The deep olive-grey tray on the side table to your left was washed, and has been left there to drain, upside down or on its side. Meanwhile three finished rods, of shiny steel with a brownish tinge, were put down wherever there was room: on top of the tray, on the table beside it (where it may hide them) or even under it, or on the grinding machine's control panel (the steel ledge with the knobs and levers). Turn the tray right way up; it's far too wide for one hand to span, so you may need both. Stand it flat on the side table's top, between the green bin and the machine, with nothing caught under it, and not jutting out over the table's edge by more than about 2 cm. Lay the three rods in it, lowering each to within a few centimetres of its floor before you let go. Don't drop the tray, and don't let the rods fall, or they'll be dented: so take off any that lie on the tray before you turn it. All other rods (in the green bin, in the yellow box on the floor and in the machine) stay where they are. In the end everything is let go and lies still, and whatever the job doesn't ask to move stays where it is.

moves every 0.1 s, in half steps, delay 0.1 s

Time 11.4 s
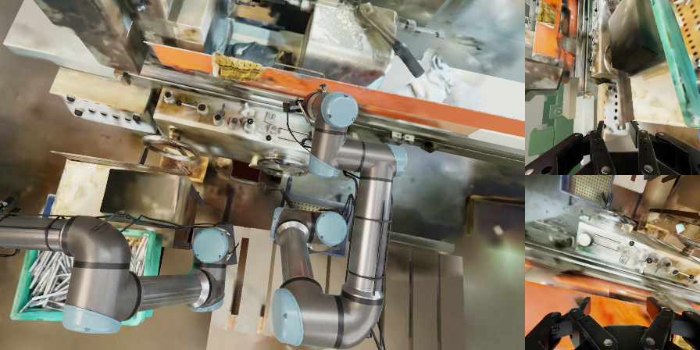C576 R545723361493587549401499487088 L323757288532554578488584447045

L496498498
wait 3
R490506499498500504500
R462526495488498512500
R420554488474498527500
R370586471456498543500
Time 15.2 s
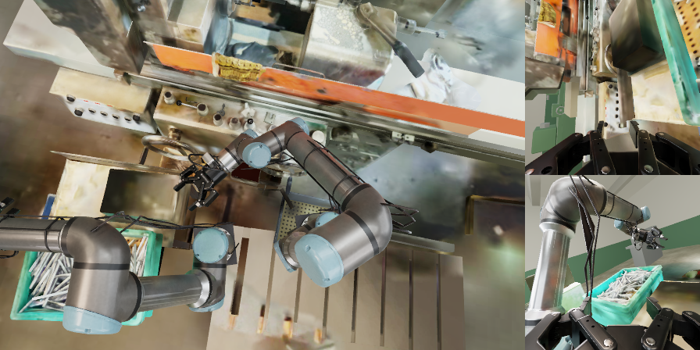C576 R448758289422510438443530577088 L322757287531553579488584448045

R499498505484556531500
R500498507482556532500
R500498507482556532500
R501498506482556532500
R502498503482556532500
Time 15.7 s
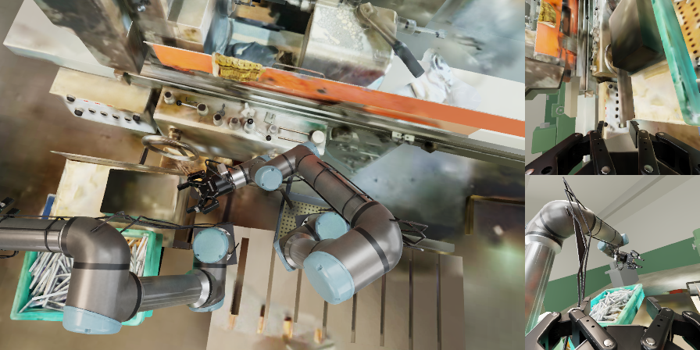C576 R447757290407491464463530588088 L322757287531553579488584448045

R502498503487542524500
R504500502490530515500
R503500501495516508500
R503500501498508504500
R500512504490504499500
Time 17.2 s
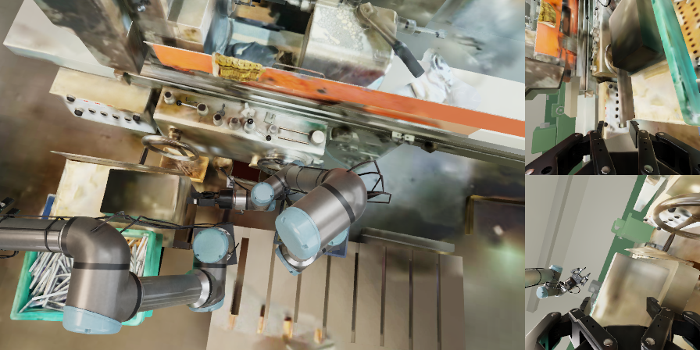C576 R447801300400505506506596526088 L322757287531553579488584448045

R526622493437516477500
R517574494463510485500
R511540495479506492500
R505520497491502496500
R503510498
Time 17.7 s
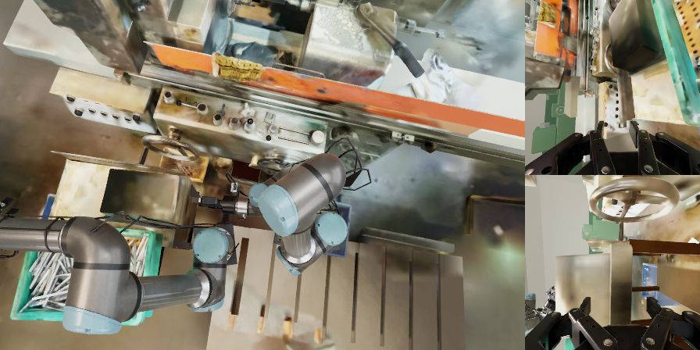C576 R450816299402517510517599499088 L322757287531553579488584448045

R501506497
hold
hold
hold
R487502498500500507477
R477504500500500516477
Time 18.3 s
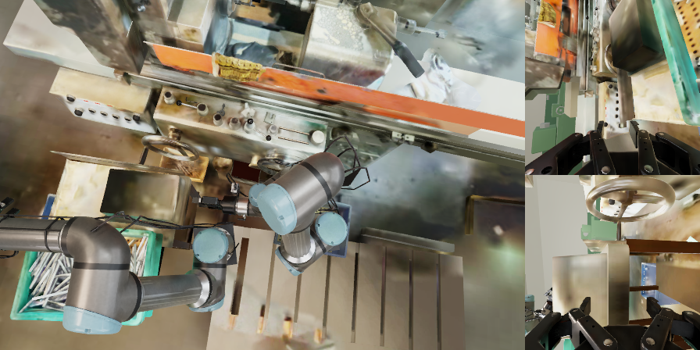C576 R450817299402517510517599499088 L322757287531553579488584448045

R465506500502500522477
R469506500501500521490
R467506499501500518484
R466504502502500515500
R464504503501500513500
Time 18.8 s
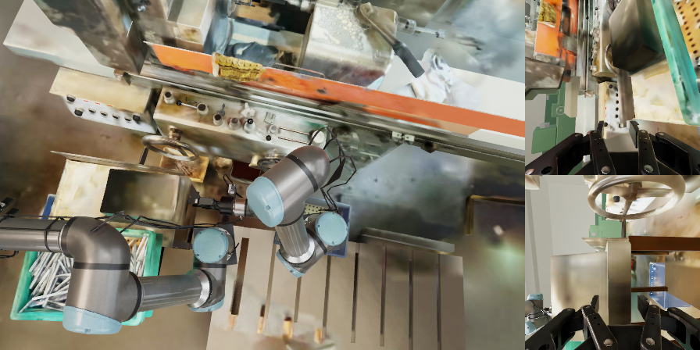C576 R445818299401507510507600499065 L322757287531553579488584448045

R463502504501500513500
R464502503502500511500
R466502502501500509500
R473502502500500507500
R482502501500500504460
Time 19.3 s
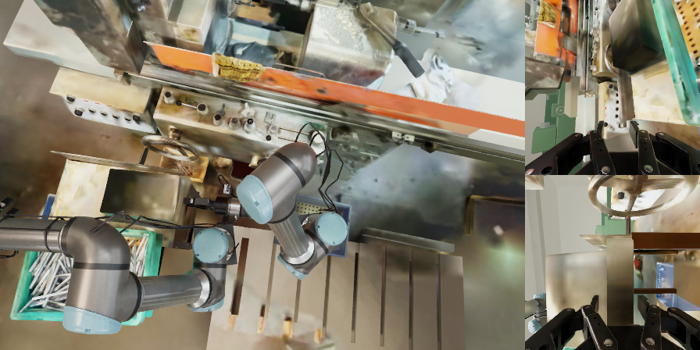C576 R440818299401501510501600500065 L322757287531553579488584448045

R489502502499500503460
R494500501501500502460
hold
R498500501500500500460
R498500501500500500460
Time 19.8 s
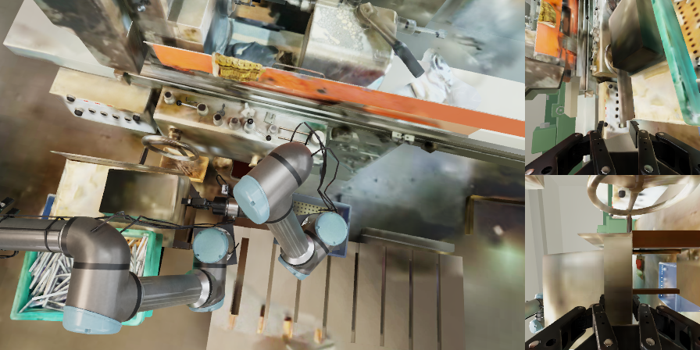C576 R439818299401500510500600500043 L322757287531553579488584448045

R498500501500500500460
R498500501500500500460
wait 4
R498488501500500496490
R498476501499500491490
R498464501499500487490
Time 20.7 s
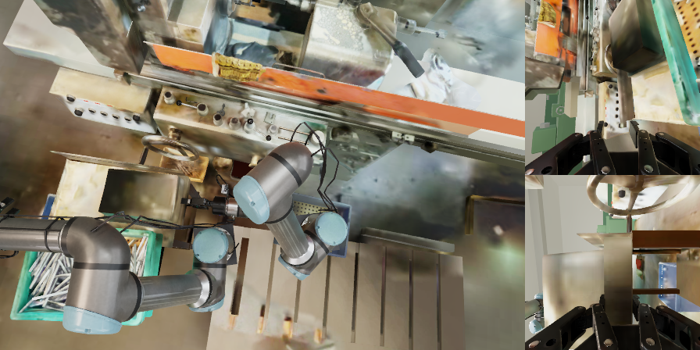C576 R439818300401501510501600499043 L322757287531553579488584448045

R496456500500500484490
R496452500499500482490
R496462500499500487490
R497472499499500491490
R500484500
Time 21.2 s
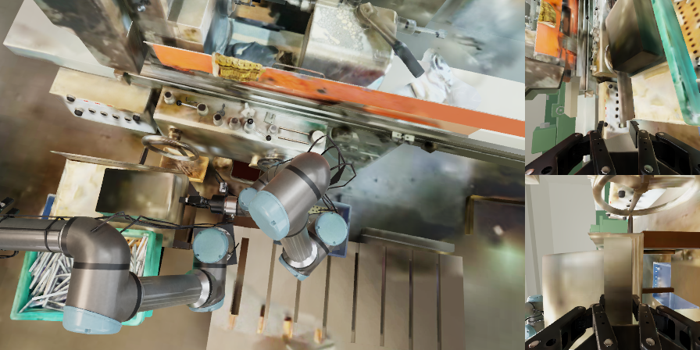C576 R438812300401509510509600499043 L322757287531553579488584448045

R500490500
R500494500
R500494500
R500496500
R500496500
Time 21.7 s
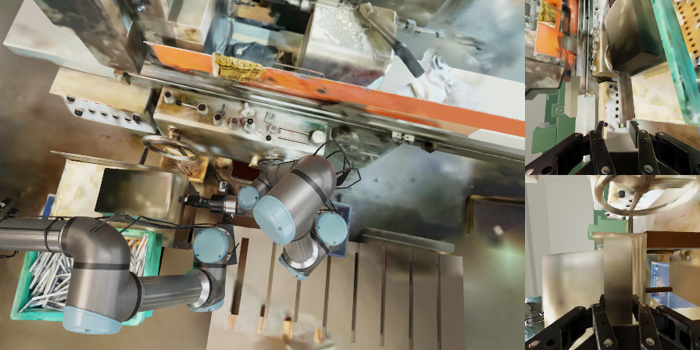C576 R438811300401510510510599498043 L322757287531553579488584448045

hold
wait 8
R497490499500500496490
R494478501498500489490
R491468501498500485490
R489462502499500482490
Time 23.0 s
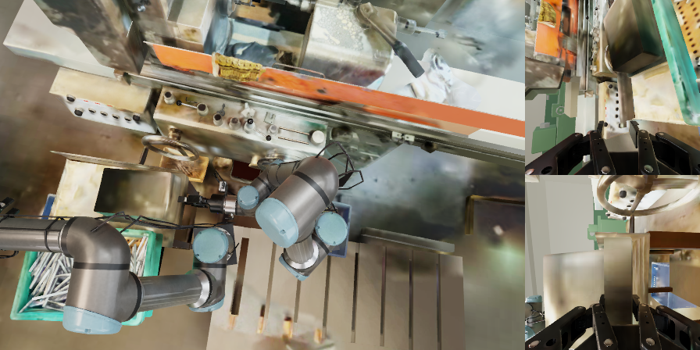C576 R438809300401512510512599499043 L322757287531553579488584448045

R489458502497500480490
R488456500497500480490
R488454500497500480490
R487454501497500480490
R486456499497500480490
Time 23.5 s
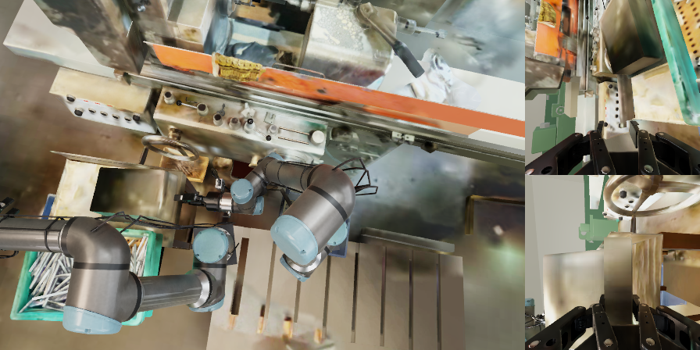C576 R436803300403522510522598498043 L322757287531553579488584448045

R484456500497500480490
R482456501497500480490
R482456501499500479490
R482454501499500479490
R482456501499500479490
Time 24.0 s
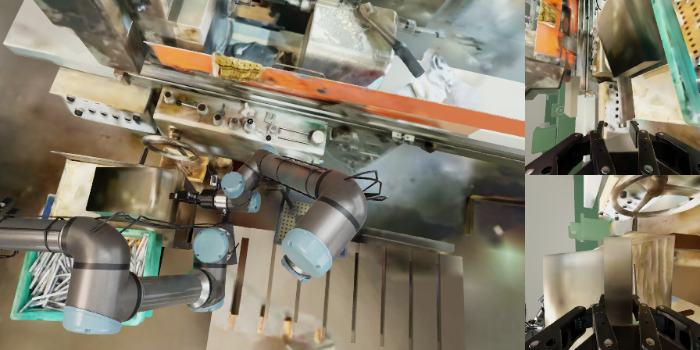C576 R433796300406532509532595497043 L322757287531553579488584448045

R480456503497500480490
R479458501497502480490
R478458502497502480490
R478458502497500480490
R476458503497500480490
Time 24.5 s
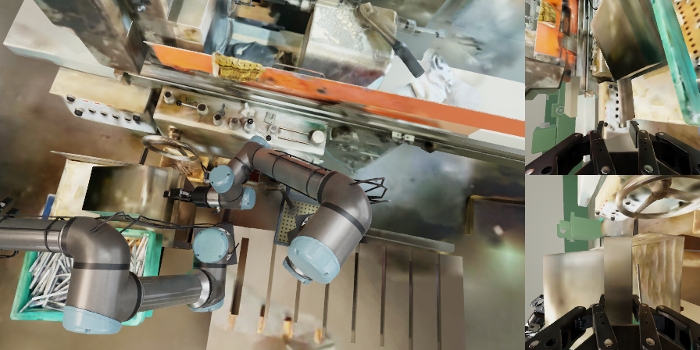C576 R430790301409541509541591496043 L322757287531553579488584448045

R476458503497500480490
R475460501497500480490
R473462502497500480490
R473464502499500479490
R472464503499500479490
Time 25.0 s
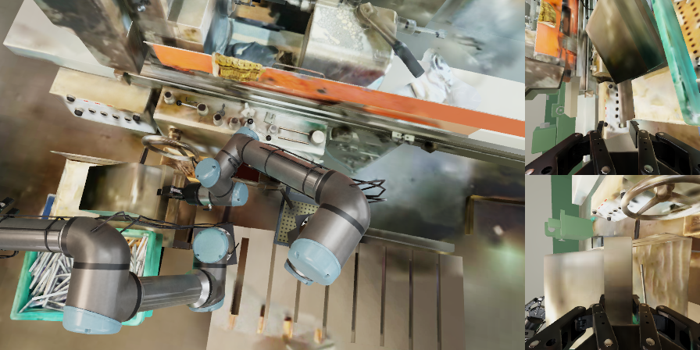C576 R427783301414550509550587495043 L322757287531553579488584448045

R471464502499500479490
R471464502497500480490
R471464502496500479490
R471466502496500479490
R469466503497500480490
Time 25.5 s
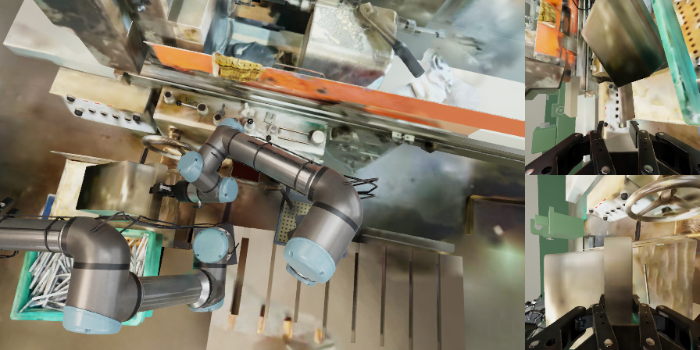C576 R422778301420559508558581494043 L322757287531553579488584448045

R469468503497500480490
R467470504497500480490
R467470504497500480490
R464470503497500480490
R464470503499500479490
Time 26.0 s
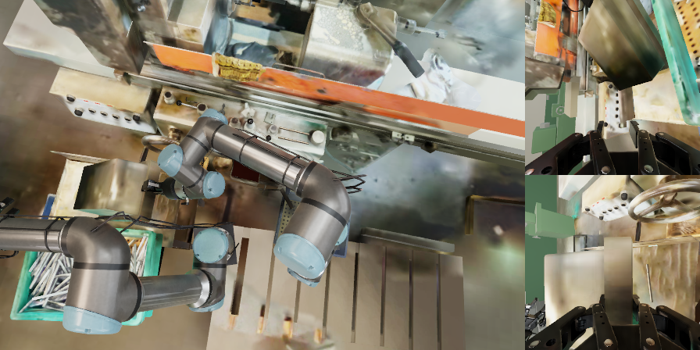C576 R417772302426567508566575493043 L322757287531553579488584448045

R464470503499500479490
R464470503499500479490
R464470503497500480490
R464472503497500480490
R463472504497500480490
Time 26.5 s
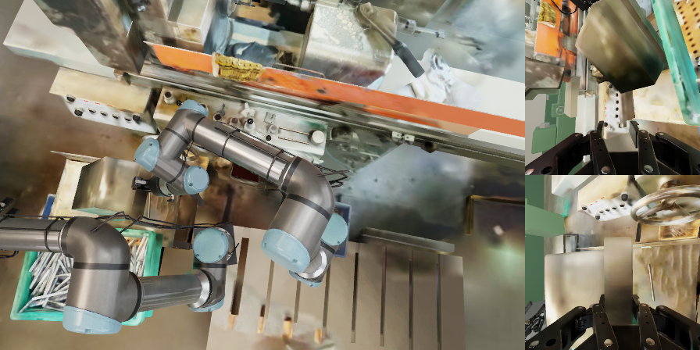C576 R412768303433574507573568493043 L322757287531553579488584448045

R463474504497500480490
R462474502497500480490
R462474502497500480490
R471480502497500483490
R475476501499500482490
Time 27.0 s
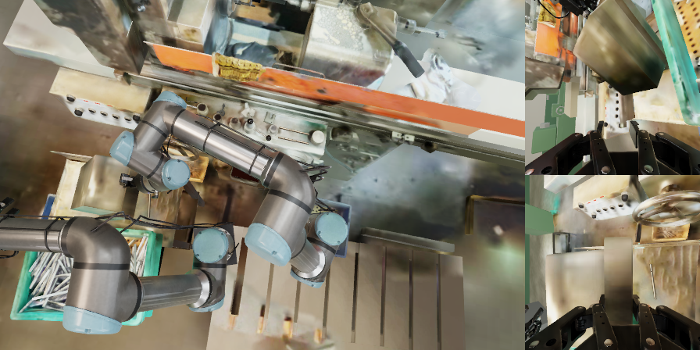C576 R406763303440580506580560492043 L322757287531553579488584448045

R479472501499500482490
R481466500497500480490
R482462501497500480490
R482460501497500480490
R482458501497500480490
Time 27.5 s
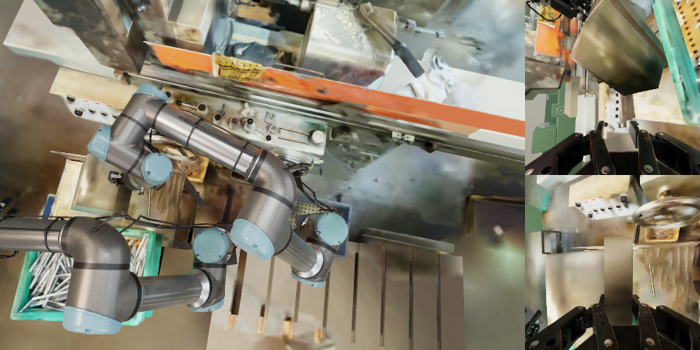C576 R403758303448585505585552492043 L322757287531553579488584448045

R484462500497500480490
R499466498499500482490
R514470496499500482490
R527474495499500482490
R534474494499500482490
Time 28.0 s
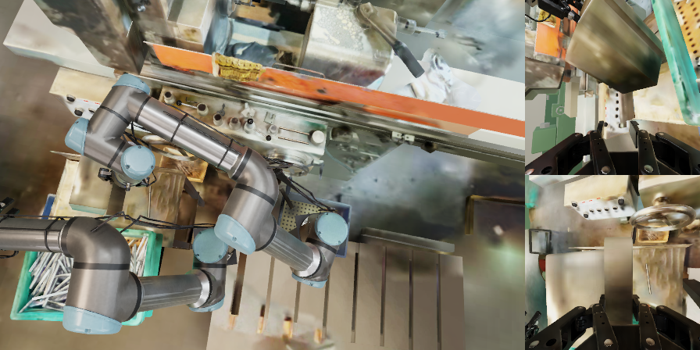C576 R403752303456590505589544491043 L322757287531553579488584448045

R538476493499500482490
R541476494497500483490
R542476493498500485490
R541478494498500485490
R542478496498500485490
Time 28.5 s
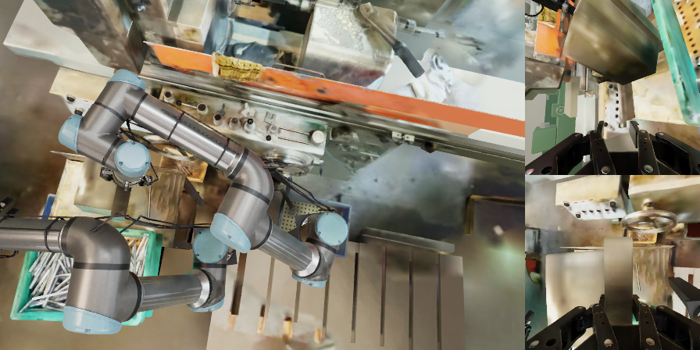C576 R408748302463593504593537491043 L322757287531553579488584448045

R542480496498500485490
R545482496498500485490
R546484495498500485490
R546484495498502485490
R548482494501502486490
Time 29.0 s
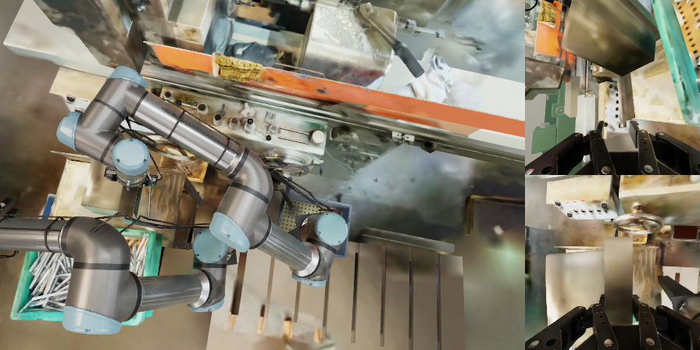C576 R415745302471596502595530491043 L322757287531553579488584448045

R548478494501500486490
R548478494499500487490
R547478493499500487490
R546476491499500487490
R540478492500500488490
